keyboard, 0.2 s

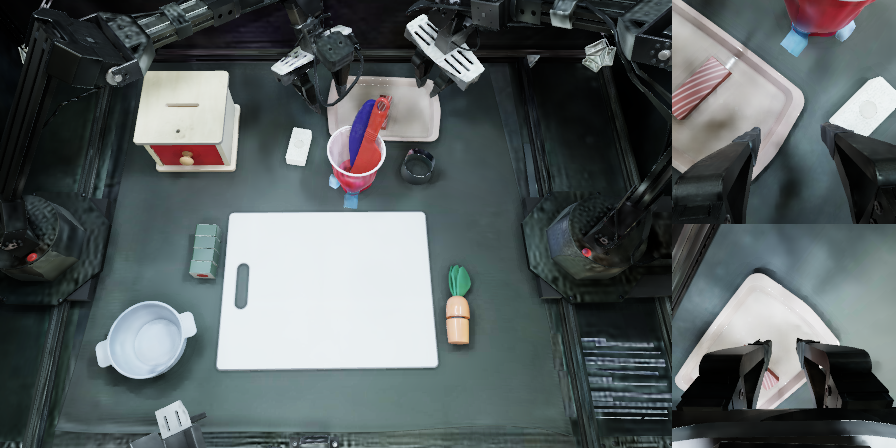R 182 693 543, -1 100 2, 63 2 -78, 22. L -7 695 513, 31 87 -39, -79 0 -62, 47. Camera 766, 1 93 36, 100 -1 0

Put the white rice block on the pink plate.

R> a30 f7 s5 q15 z11 L> a32 r4 s22 e18 z9
